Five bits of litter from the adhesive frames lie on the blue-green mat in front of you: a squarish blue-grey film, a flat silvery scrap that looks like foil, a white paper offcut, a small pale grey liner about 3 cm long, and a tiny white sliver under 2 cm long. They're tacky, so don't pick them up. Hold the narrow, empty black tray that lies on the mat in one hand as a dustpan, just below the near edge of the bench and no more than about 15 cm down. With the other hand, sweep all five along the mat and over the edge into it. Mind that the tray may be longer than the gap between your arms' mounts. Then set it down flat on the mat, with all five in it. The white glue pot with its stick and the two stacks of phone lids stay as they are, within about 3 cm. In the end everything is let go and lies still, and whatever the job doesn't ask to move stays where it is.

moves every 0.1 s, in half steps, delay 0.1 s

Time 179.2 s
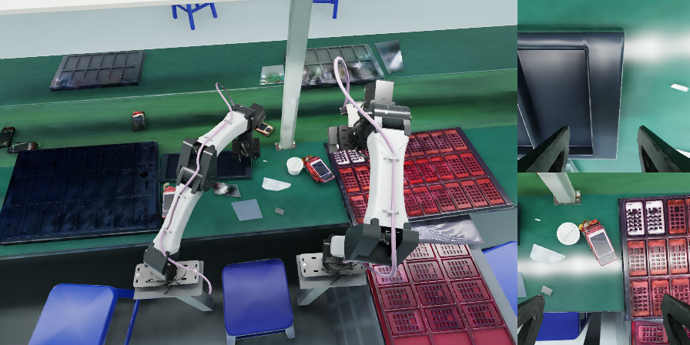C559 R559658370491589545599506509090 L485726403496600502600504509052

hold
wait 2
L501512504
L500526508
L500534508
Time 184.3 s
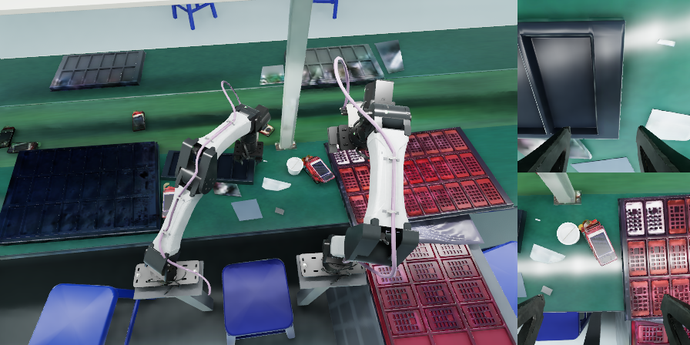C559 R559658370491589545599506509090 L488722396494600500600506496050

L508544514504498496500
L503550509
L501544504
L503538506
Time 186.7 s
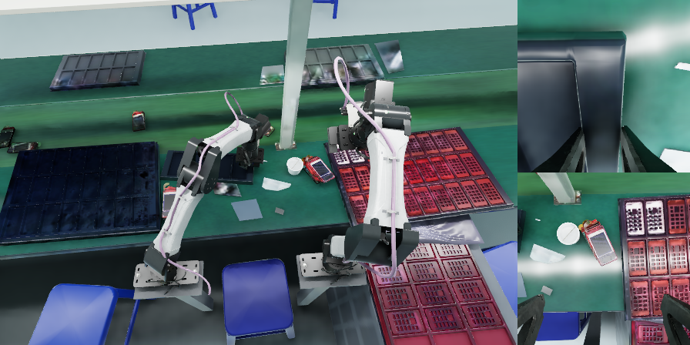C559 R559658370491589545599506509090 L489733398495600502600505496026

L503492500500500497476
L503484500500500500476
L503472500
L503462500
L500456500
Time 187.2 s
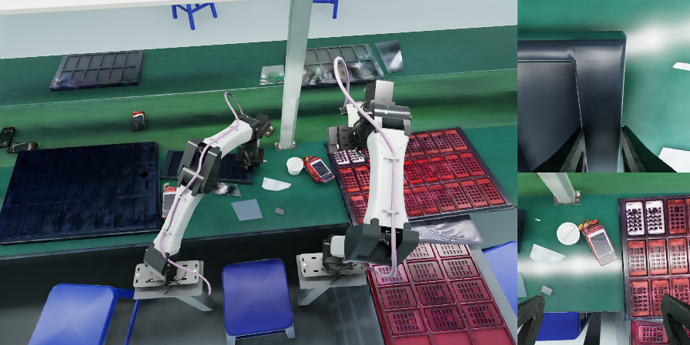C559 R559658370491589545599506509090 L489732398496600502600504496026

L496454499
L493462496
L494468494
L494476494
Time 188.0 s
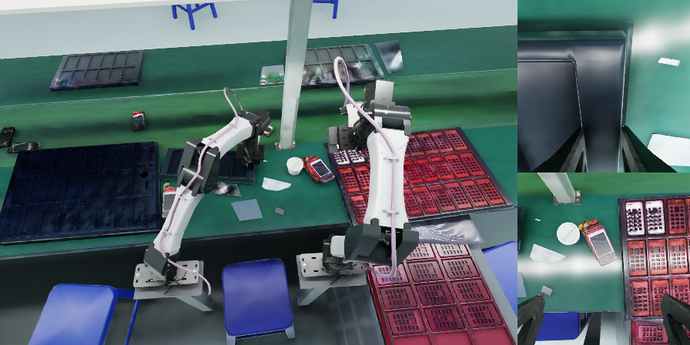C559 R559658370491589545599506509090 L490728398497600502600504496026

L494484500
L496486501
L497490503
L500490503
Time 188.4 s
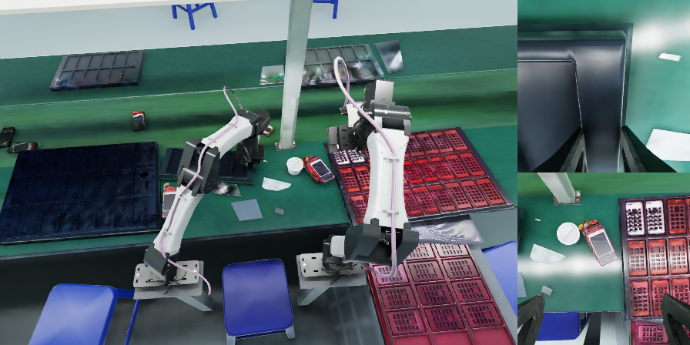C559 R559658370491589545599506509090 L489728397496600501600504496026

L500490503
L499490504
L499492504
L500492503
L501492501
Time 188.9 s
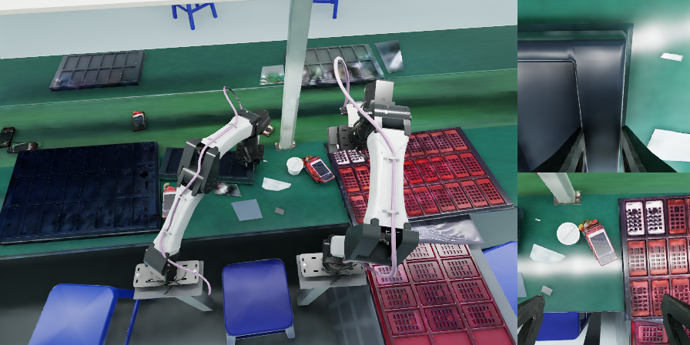C559 R559658370491589545599506509090 L489727397495600501600505496026

L501492501
L501496501
hold
L500504500
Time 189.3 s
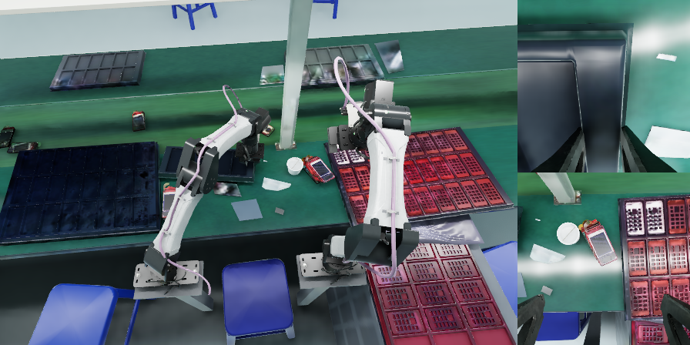C559 R559658370491589545599506509090 L489726398496600502600504496026

L500506500
L500506500
L500504500
L500504500
L500504500
L503476494499506499490
L507446487499510499490
L507444487499510499490
L507428476500518497490
L508422459499524499490
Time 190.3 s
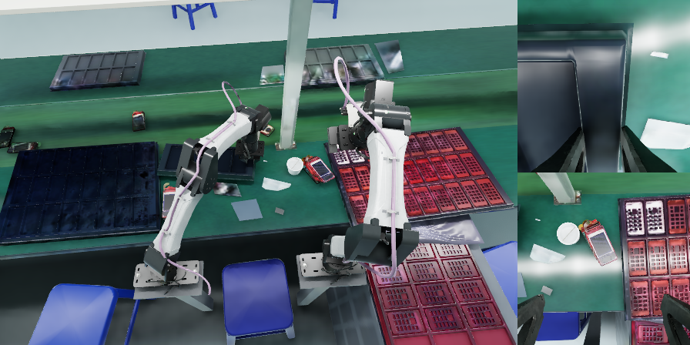C559 R559658370491589545599506509090 L489722398496600502600504495026

L511430431497534500490
L511446411496540501490
L509468411493540501490
L511486417497538500490
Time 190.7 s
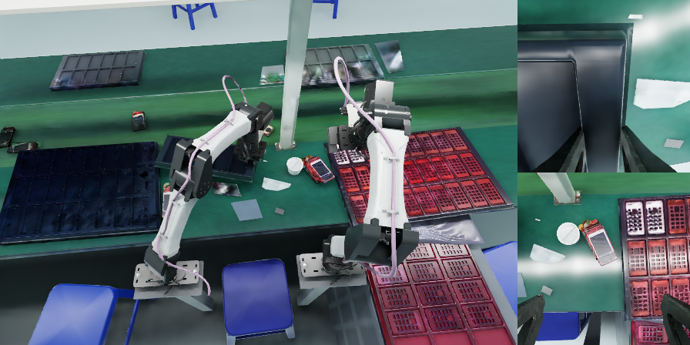C559 R559658370491589545599506509090 L491711388496600503598504481026

L513496421500536497490
L513500415500538497490
L518496447503530494490
L521496449504530493490
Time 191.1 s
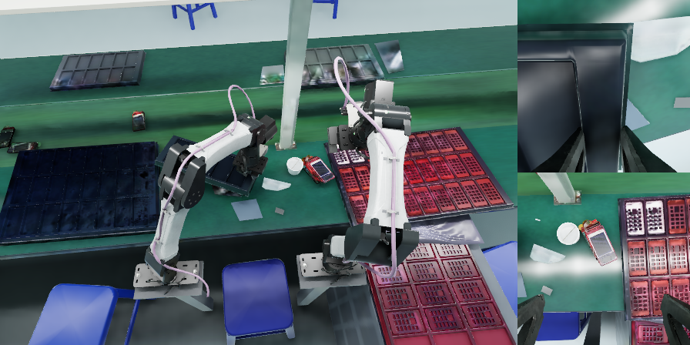C559 R559658370491589545599506509090 L491710374495600501593505465026

L519500442504530493490
L515502421501534496490
L517496439501528496490
L519496442503528494490
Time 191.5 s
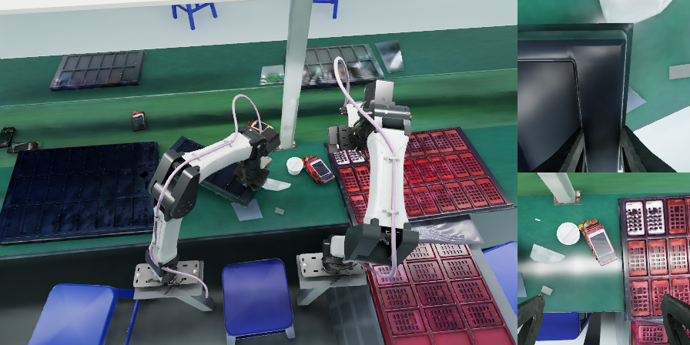C559 R559658370491589545599506509090 L492710363496600502588505452026

L517500439503530494490
L513504421500532497490
L514500442500526497490
L517498439500528494490
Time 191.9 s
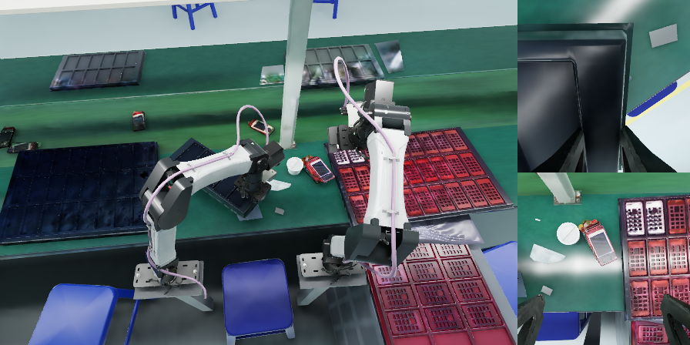C559 R559658370491589545599506509090 L494710352496600503580505440026

L514502437500528494490
L510504418500532497490
L514500437500526497490
L517500437499528496490
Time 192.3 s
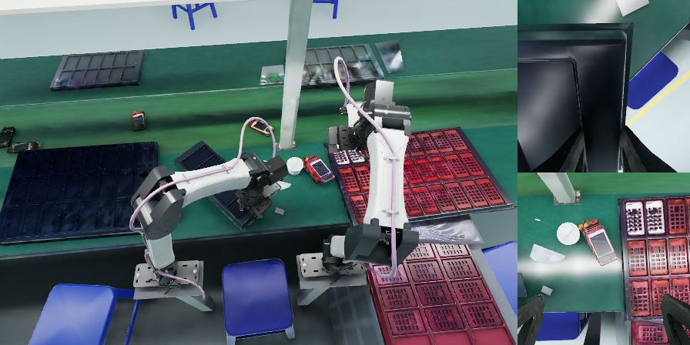C559 R559658370491589545599506509090 L495709340498600504571504430026

L514502434499528496490
L510504418499532499490
L511502434499526499490
L514502437499526496490
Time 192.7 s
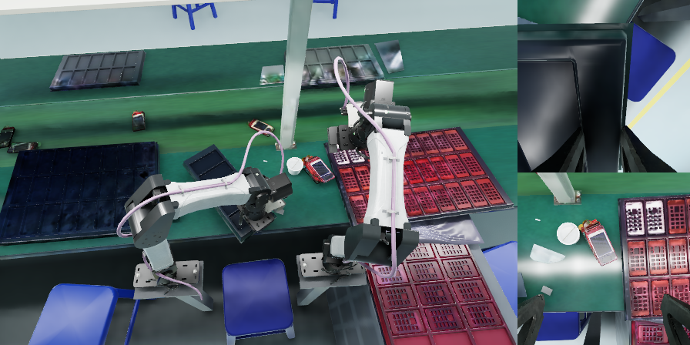C559 R559658370491589545599506509090 L496709329498600504561504421026

L512504432499528496490
L508506417499530499490
L511502434499526499490
L511502437499524499490
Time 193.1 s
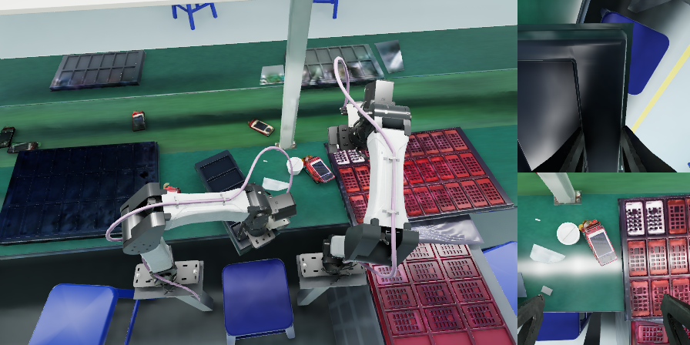C559 R559658370491589545599506509090 L497709319500600504551504414026

L510504432499524499490
L508506417499528499490
L507504432499522499490
L508504436499520499490
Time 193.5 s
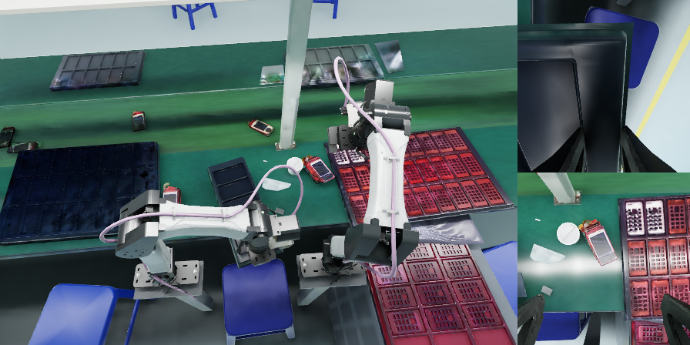C559 R559658370491589545599506509090 L499709306501600505535504406026

L508504434497522500490
L508504417497526500490
L507504432497522500490
R487518493496492499500 L508504434497520500490
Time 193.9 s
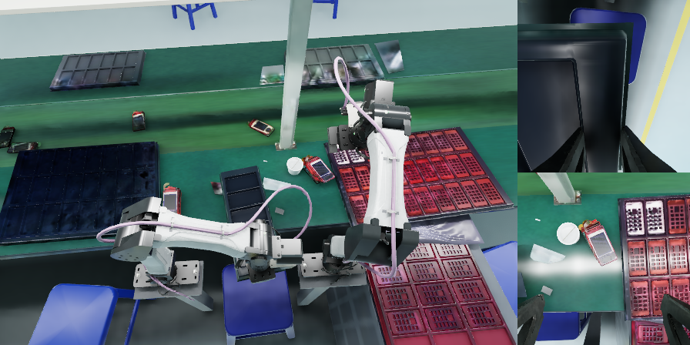C559 R559658370491589545599506509090 L500709295502600504522504402026

R475536488492482497500 L511504428497522500490
R464552482489474494500 L514506414497526500490
R472534485493478496500 L515506430497522500490
R472530485497476494500 L518510432499516501490
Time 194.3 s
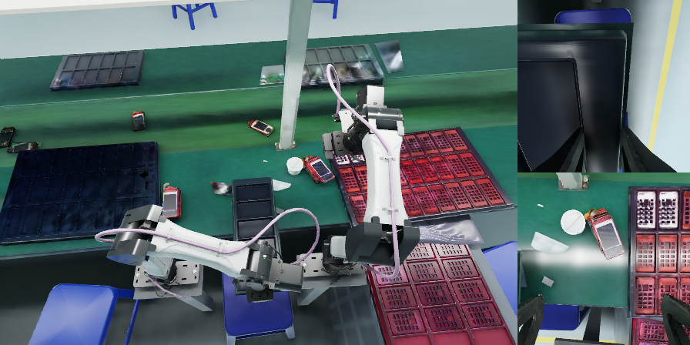C559 R555664368488592538598506516090 L500709283503600504508504400026

R472532485497476494500 L517514428499514501490
R464544480494470494500 L517514414499518501490
R473532487496478496500 L514514431499514501490
R475532488497476494500 L515516432499506501490
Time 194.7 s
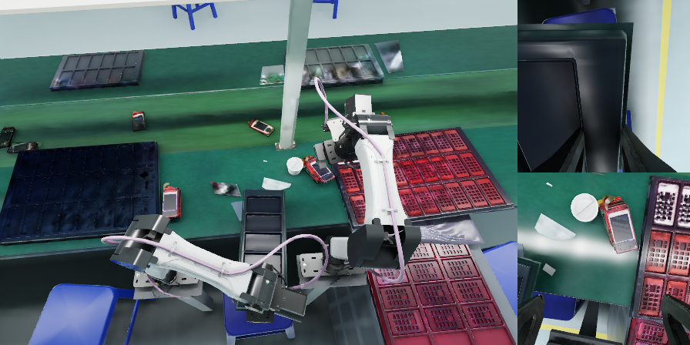C559 R551670365485593532596506528090 L501710272503600504498504400026

R471534487496474493500 L515520427
R464546482493470493500 L516524413
R475534485494478494500 L514522428
R476534487494478494500 L514522431
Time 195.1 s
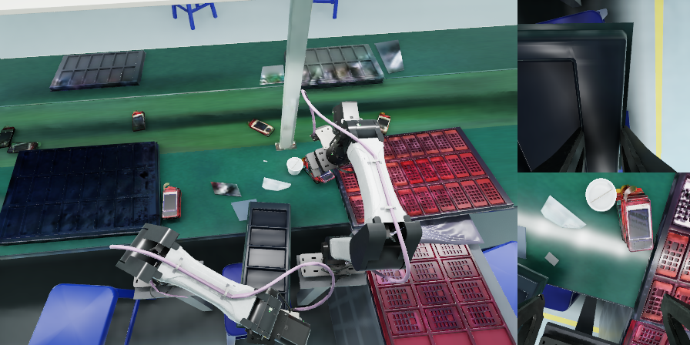C559 R547676363483595527592505538090 L502711262503600504495504400026

R473538487494476494500 L514524428
R465550481492470494500 L516528413
R475538485493478496500 L510526429
R472544485492474494500 L508540436
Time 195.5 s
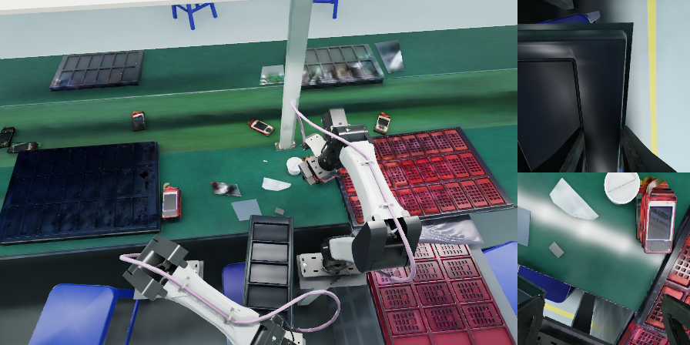C559 R542682360482596521587505549090 L504713251504600503495503400026

R464554482489468494500 L508552442
R465556481487470493500 L511554451
R465558478487470493500 L509572461
R465556481489468494500 L508584473
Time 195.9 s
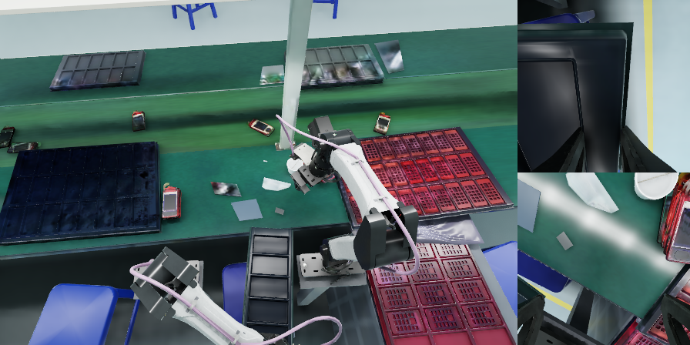C559 R536691357482598512579507561090 L504719242503600504496504400026

R465556481489470494500 L507586482
R464558480487468493500 L502602490
R464560480487468493500 L500606492
R464556480489468494500 L500602492
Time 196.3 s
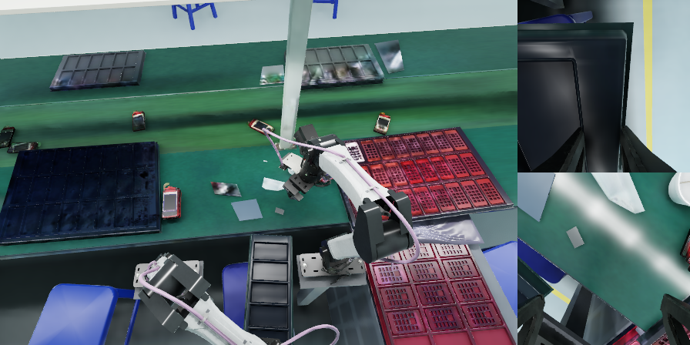C559 R531699354484599504568509573090 L505730240504600503497503400026

R465560478486468494500 L500606492
R464560477486468494500 L502608490
R464558477486468494500 L500604492
R462564473486466494500 L497602503
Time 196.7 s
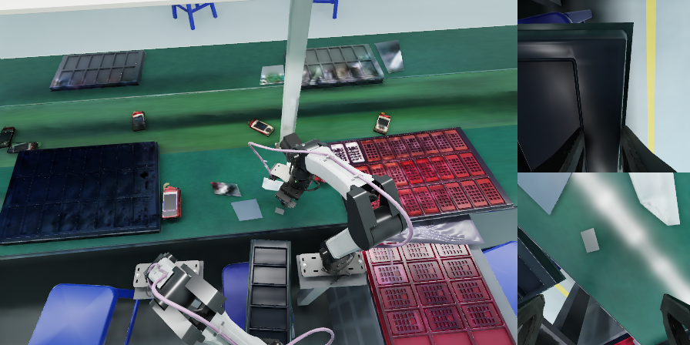C559 R525708351487599495556512582090 L505743240503600504498504400026

R458566471483464494500 L497598514
R465556473485468496500 L496582515
R472556477486474497500 L494560539500506503490
R479554481490480498500 L495540566500508503490
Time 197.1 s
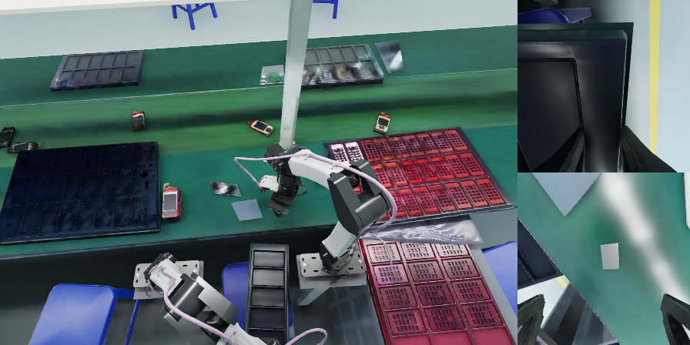C559 R519717348492599486543516589090 L504755241504600503497503400026

R483552480490482498500 L496528579500508503490
R490554481492488500500 L497516583499510501490
R495552486493492501500 L503502572497512497490
R497550489494496500500 L507496562496514496490
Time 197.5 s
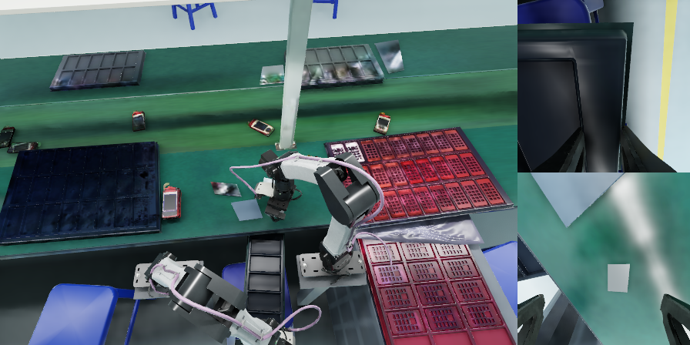C559 R517725347494598483537518591090 L502760255500600505497505400026

R497536489494496500500 L509498541496512496490
R499524490 L505502537497512497490
R500514489 L501504533497512497490
R502514484494496500500 L499502534499510499490
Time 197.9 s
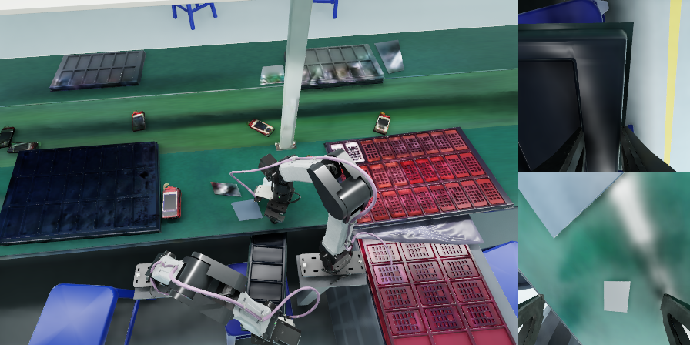C559 R516730348494598484536517592090 L502759262502600504495504400026

R505512482493496498500 L502500531499508499490
R506512480492496497500 L504500524499508499490
R506510480492496497500 L502502523499508499490
R506512480492496497500 L501502521499508499490
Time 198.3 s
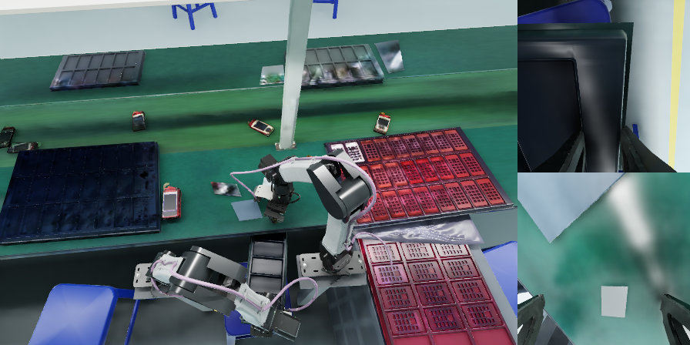C559 R516731348493599485536517592090 L502759267502600504493504400026

R506512480492496497500 L500502520497508500490
R506512480492496497500 L501502518497506500490
R506514480492496497500 L503500514499506499490
R506514480492496497500 L503502509
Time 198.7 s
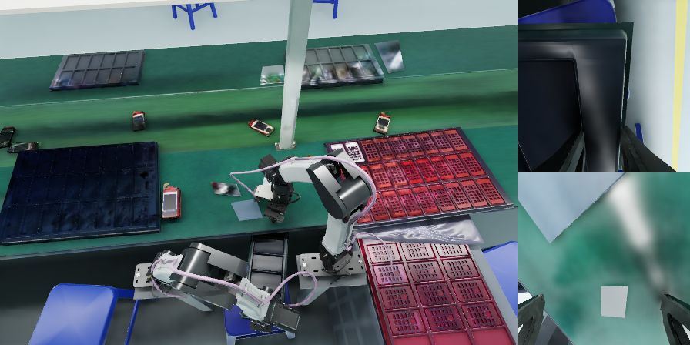C559 R516731348493599485536517592090 L502759270502600504492504400026

R506512480492496497500 L500500503
R506514480492496497500
R506514480492496497500
R506512480492496497500
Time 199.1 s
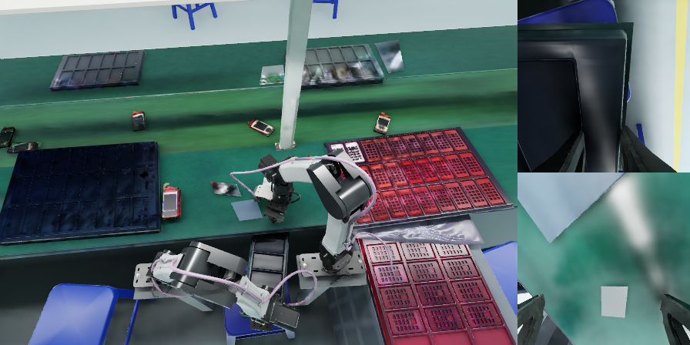C559 R516731348493599485536517592090 L502759271503600504491504401026

R506512480492496497500
R506514480492496497500
R506512480492496497500
R506512480492496497500
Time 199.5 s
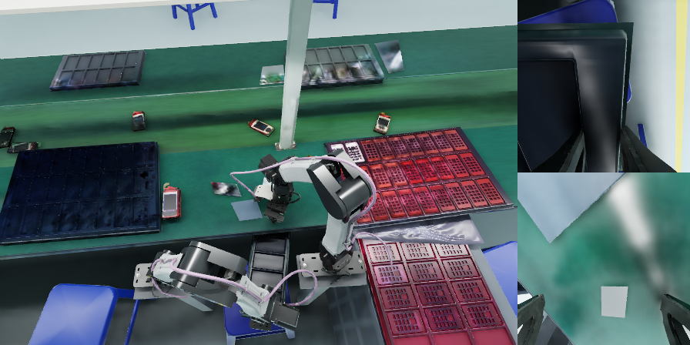C559 R516731348493599485536517592090 L502759271503600504489504401026

R507514479492496497500
R507514479492496497500
R507514479492496497500
R511508489492494497500
R517502497492492497500
R513502490492492497500
R506502480492494497500
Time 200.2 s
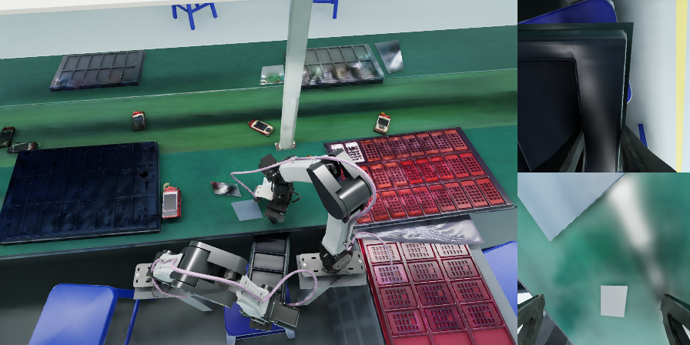C559 R516731348493599485534517592090 L502759271503600504489504401026

R499502465492494497500
R498502455492496497500
R494502445492498497500
R494502439489500497500
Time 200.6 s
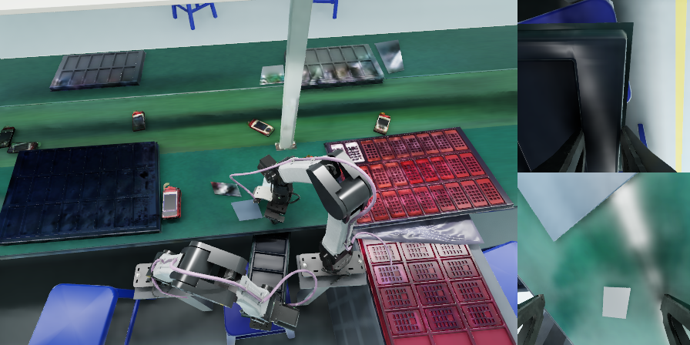C559 R515731347494599485532516593090 L502759271503600503489504401026

R495502438489502497500
R497502439487502498500
R498502438489504500500
R498502438487504498500
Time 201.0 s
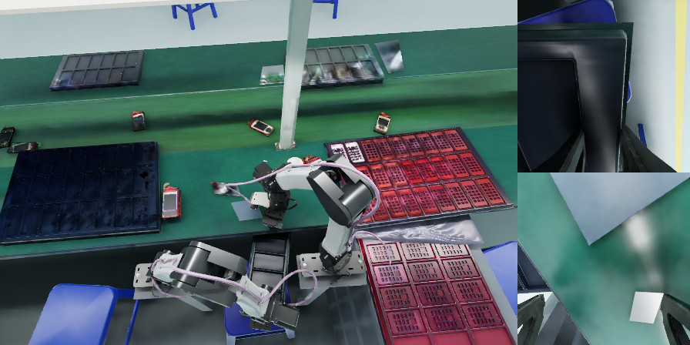C559 R513731342494599486531515594090 L502759271503600503489504401026

R497502433487504498500
R497502436487504498500
R498502438487504498500
R497502433484502498500
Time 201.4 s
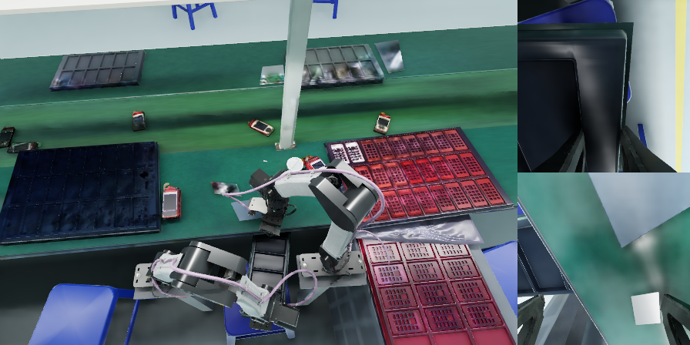C559 R511731336494599486531515594090 L502759271503600503489504401026

R498502435486504497500
R498500432484504498500
R498500432484504498500
R500500436484504498500
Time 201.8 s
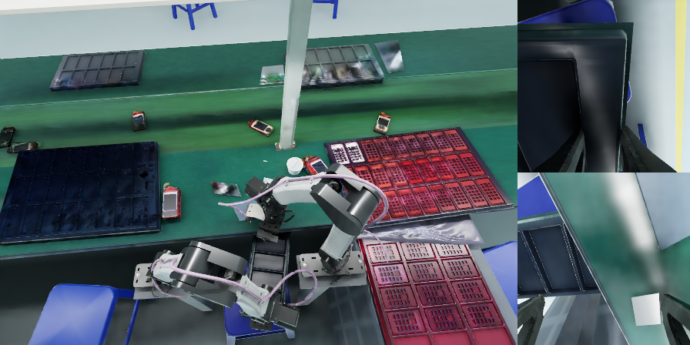C559 R509731331494599486531515594090 L502759271503600503489504401026

R500500436484504498500
R500502439486504500500
R500500436484502498500
R498500438484502498500
